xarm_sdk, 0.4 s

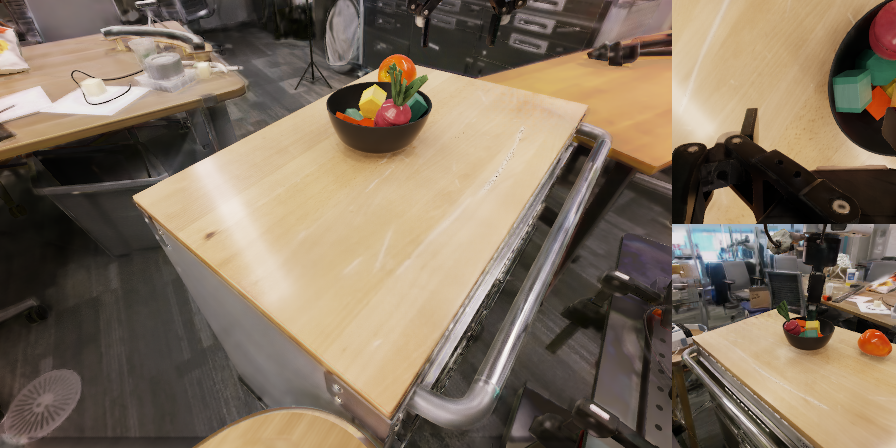R 544 -121 145, -6 7 -100, 84 55 -2, 88. Camera 352 387 299, 46 -54 -70, -78 -63 -3
arm.set_servo_cartesian([543.7, -121.5, 144.9, -179.0, -5.1, 123.0])
arm.set_gripper_position(850)

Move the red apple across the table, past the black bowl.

arm.set_servo_cartesian([612.7, -170.1, 130.5, -178.6, -1.9, 112.0])
